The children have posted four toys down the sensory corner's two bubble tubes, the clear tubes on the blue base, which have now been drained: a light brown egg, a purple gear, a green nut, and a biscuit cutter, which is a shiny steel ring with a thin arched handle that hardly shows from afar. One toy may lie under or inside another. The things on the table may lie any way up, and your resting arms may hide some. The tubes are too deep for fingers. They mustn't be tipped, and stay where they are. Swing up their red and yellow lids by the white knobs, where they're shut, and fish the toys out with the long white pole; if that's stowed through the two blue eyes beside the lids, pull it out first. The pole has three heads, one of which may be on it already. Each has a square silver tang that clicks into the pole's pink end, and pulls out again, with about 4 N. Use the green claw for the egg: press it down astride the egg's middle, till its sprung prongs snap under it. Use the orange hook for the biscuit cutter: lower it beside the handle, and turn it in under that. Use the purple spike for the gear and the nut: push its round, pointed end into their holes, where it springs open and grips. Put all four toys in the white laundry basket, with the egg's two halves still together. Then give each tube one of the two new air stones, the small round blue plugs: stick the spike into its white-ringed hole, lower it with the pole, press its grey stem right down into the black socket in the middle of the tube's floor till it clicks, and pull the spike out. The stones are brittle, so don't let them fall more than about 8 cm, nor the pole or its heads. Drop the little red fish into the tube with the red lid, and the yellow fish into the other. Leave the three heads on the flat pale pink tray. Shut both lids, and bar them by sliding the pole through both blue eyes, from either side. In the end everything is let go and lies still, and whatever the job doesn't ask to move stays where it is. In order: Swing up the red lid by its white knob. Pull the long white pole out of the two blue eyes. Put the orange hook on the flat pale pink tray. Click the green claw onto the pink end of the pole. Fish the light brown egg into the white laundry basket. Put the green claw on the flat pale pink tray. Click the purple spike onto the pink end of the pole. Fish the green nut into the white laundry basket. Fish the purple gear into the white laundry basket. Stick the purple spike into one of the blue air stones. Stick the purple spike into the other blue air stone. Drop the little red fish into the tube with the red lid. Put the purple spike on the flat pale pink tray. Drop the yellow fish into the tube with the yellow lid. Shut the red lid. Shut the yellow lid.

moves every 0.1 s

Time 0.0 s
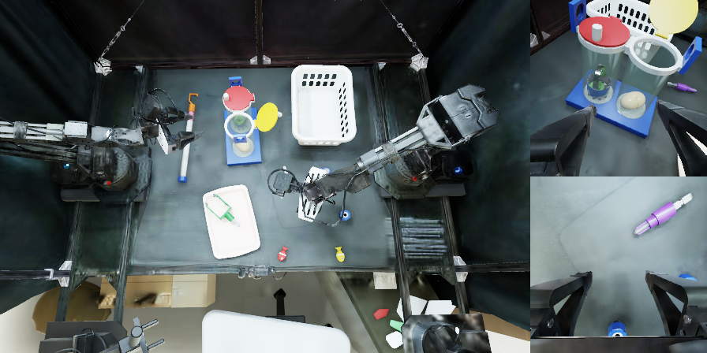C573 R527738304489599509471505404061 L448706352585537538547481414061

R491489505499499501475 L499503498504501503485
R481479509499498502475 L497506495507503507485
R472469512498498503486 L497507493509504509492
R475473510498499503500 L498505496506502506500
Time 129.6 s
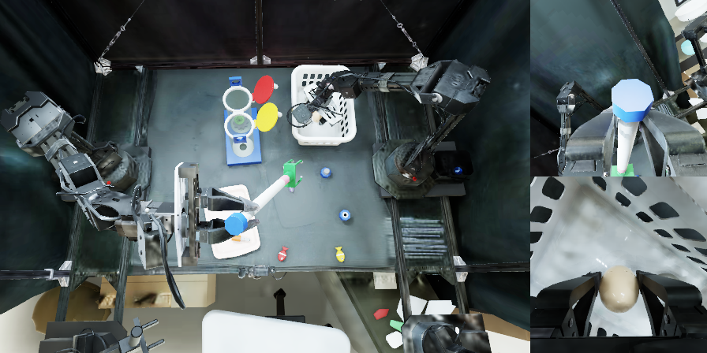C573 R540748379491600500558505419039 L495616271600505496494551414012

R500501499500501502518
R499499500500501502518
R499498500499501502512
R499498499
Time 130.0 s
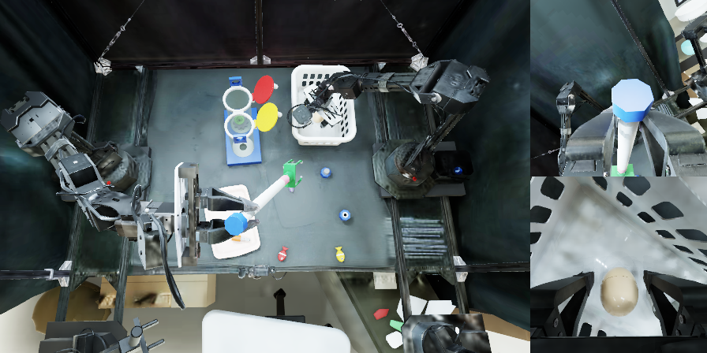C573 R540749379490600500558506419056 L495616271600505496494551414012

R499497500
R500497500
R500497500
R500497501
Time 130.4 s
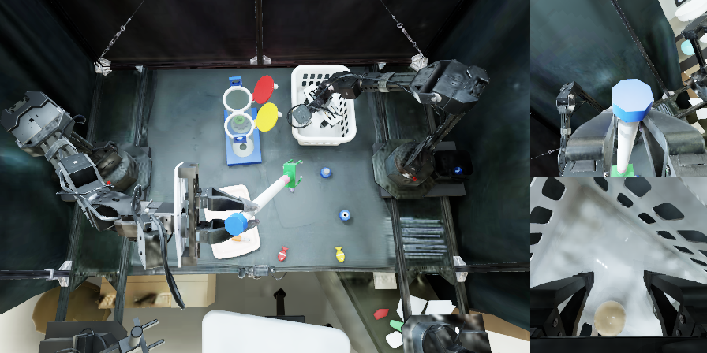C573 R540749378490600500558505419057 L495616271600505496494551414012

R500497500
R500497500
R500497500
R500497500
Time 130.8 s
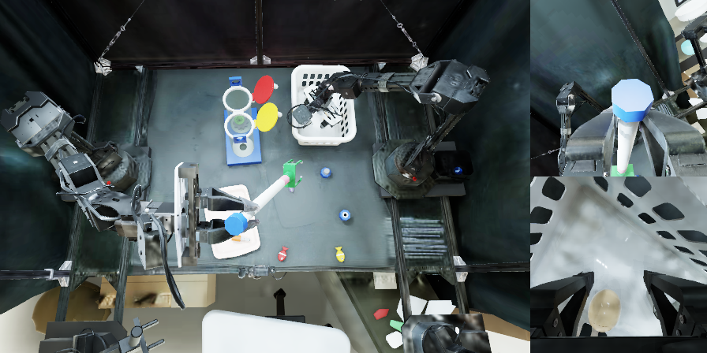C573 R540749378490600499558505419057 L495616271600505496494551414012

R500497501
R500497501
R500497500
R499497501
R499497501
R499497501
R499497501
R499497501
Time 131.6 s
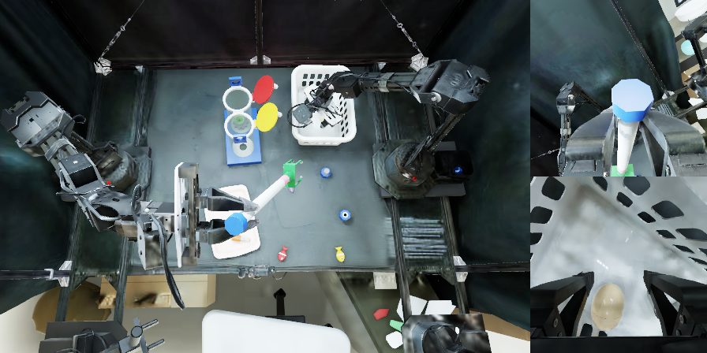C573 R540749378490599499557505418057 L495616271600505496494551414012

R497483502 L507495512493501505490
R495469503 L512487524486502510490
R493457505 L516483531484501511490
R494451505 L516485530485501510490
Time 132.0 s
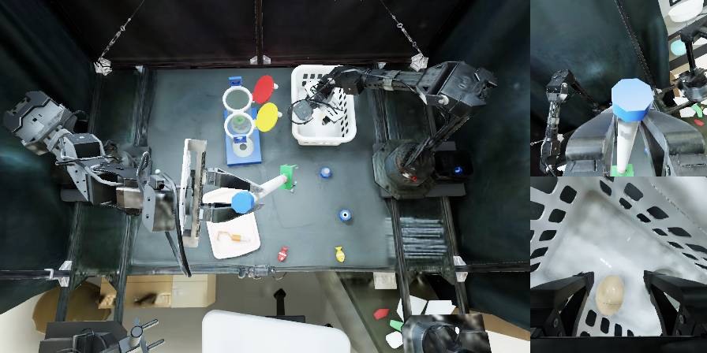C573 R540741378492600497558503419057 L497612278599514492488537408012

R495450505502501502500 L514489523486502510490
R495450504502501503500 L512491526487503509490
R495450502502502503500 L510492532488503507490
R494450501501503504500 L509493537488503507490
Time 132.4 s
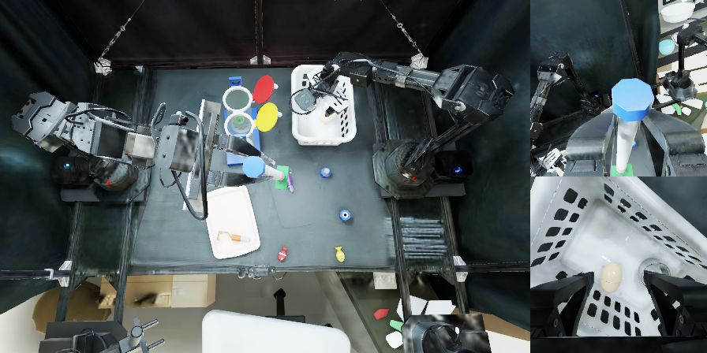C573 R540726378491600498557503418057 L500608288597522486482521404012

R495463502501502503500 L506495526491502504490
R491466497500504505487 L505499526492502503490
R488465491498508507487 L504501530492503502490
R484460488497510510493 L504502539491503502490
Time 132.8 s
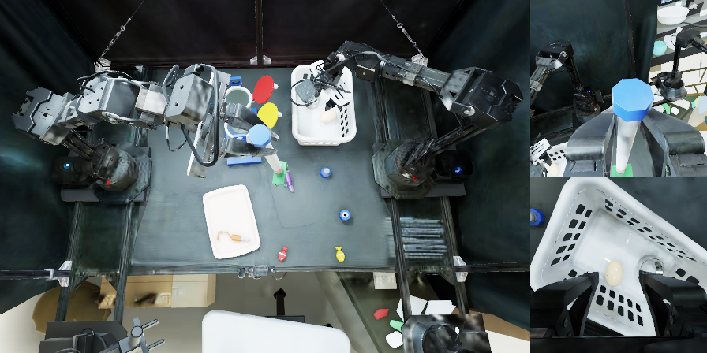C573 R539717376489599496553503415045 L501608296595524481478511403012

R486469491498507508500 L503501534494502501490
R486472490497506508500 L501501532493502502490
R485472488496508509500 L501502531492504502490
R483470485496510511500 L502502539491503503490
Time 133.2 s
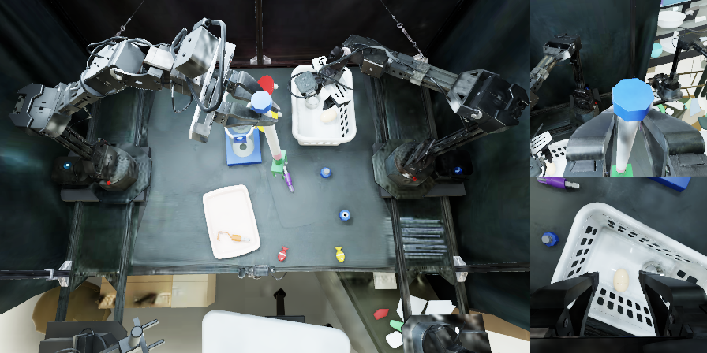C573 R536709372480598492542501409045 L502608310594524476475501403012

R486476489497507509500 L502502534493501502490
R486476488497507509500 L501501531493502501490
R486474487497509509500 L501501531492504501490
R484470485496510510500 L502502539491504502490
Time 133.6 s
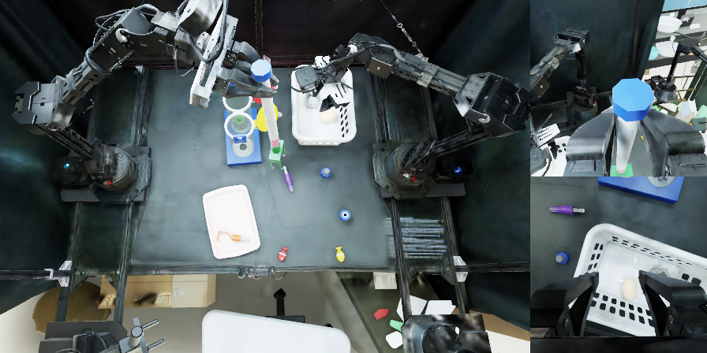C573 R533703368472595489532498405045 L501608322593524472473493404012

R486475487497506508500 L504503533493502502490
R486475487497506508500 L504504532492502500490
R486474486496508509500 L502503531490504499490
R484470484496510511500 L503507540488503500490
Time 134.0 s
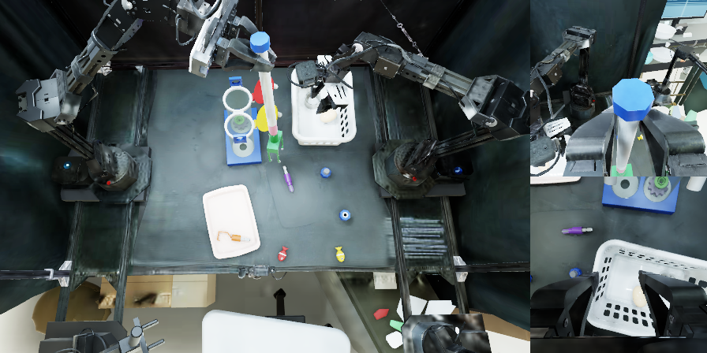C573 R530697363465593487522495403045 L500608334592520468471484406012

R486474488497507509500 L503508535490502501490
R486474487497507509500 L503509533488503500490
R486473486496508510500 L502510534486504499490
R484469483496509511500 L501511541484503499490
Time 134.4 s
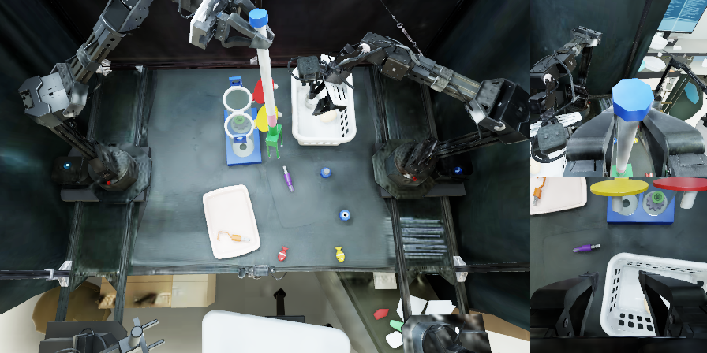C573 R527691359457589486512490401045 L500610346592514463468472410012

R487474487497507509500 L501508534488502499490
R486474487497507509500 L500508533488502499490
R486471486496509510500 L500509534486503498490
R484468483496510511500 L500511541484503498490
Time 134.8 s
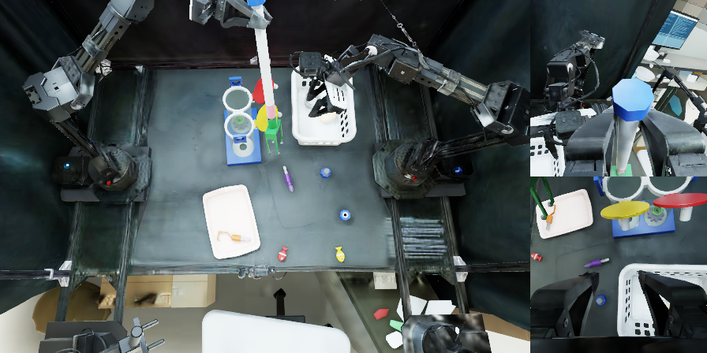C573 R524685354449585486502485401045 L498612358591507460466460415012

R487474488498507509500 L500508533488502498490
R484470485496508511500 L501505519493501499490
R481463483494513513500 L502502505497501499490
R484468486496509511500 L502502501
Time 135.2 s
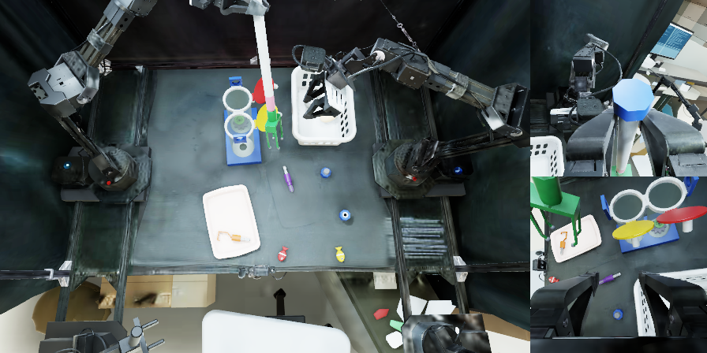C573 R520678349440579488490478403045 L498613364591504460466455418012

R483468484496509512500 L502501500
R480464484495512513500
R484468487496509511500
R485468486497508511500
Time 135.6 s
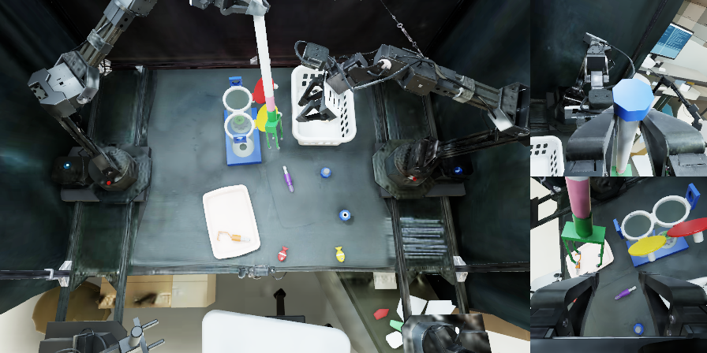C573 R515671344431572491481469407045 L498613364591504460466454418012

R485469488497509511500 L502502501
R484468487497509511500 L502502501
R488474489498505509500 L502502501
R490476492499505508500
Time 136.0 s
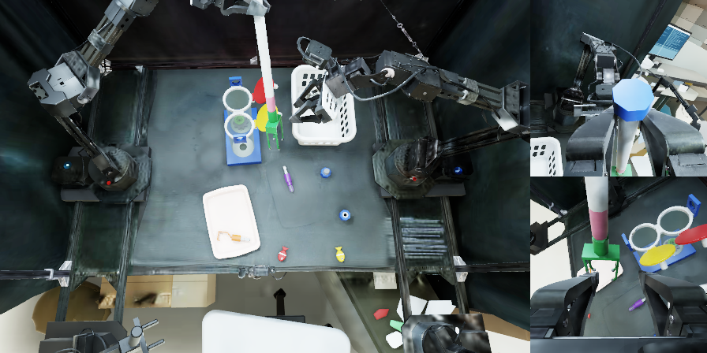C573 R511665341425566494474463411045 L498613364591503459465454418012

R490477494498505508500 L501501501
R490478492499504508500
R491480493499504507500
R493482494499503506500
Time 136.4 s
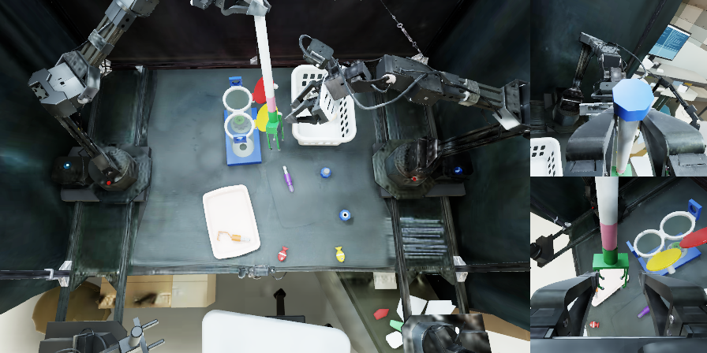C573 R509662338422563497470459414045 L498613364591503459465454419012

R494482496500502506500
R494483496500502506500
R493483495499502506500
R493483495499502506500
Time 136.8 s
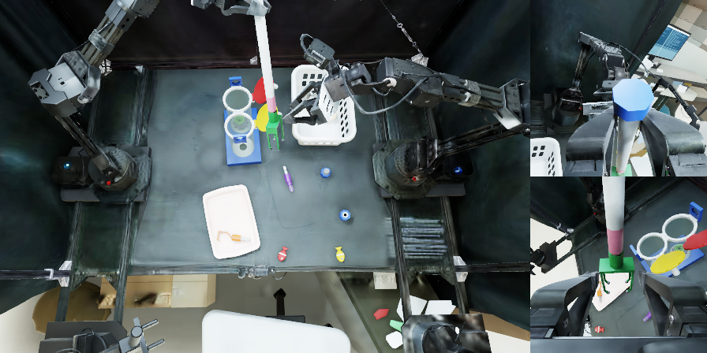C573 R508660337420561498468456416045 L498613364591502459465454419012

R495485496500501505500
R496488497501500504500
R497488498501500503500
R497488498500500503500
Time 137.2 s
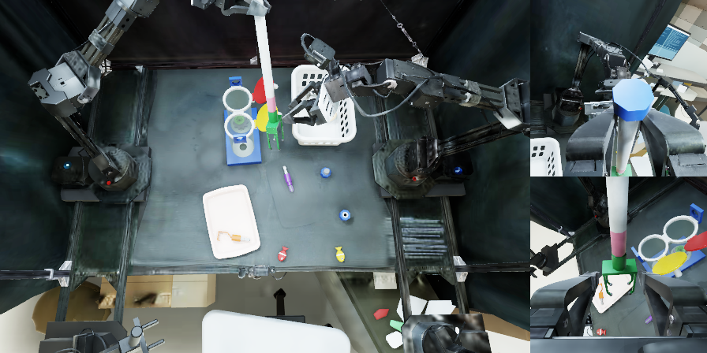C573 R508659337420560499468456416045 L498613364591502459465454419012

R497488498500500503500
R497489499501500503500
R497490498501499503500
R497491498500500503500
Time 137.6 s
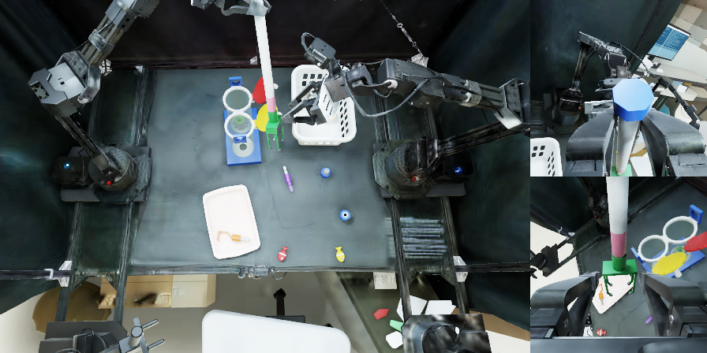C573 R508659337420560500468456416045 L498613364591502459464454419012

R497490498500500503500
R497490498501499503500
R497491498
R497490498500499503500
R497490498501499503500
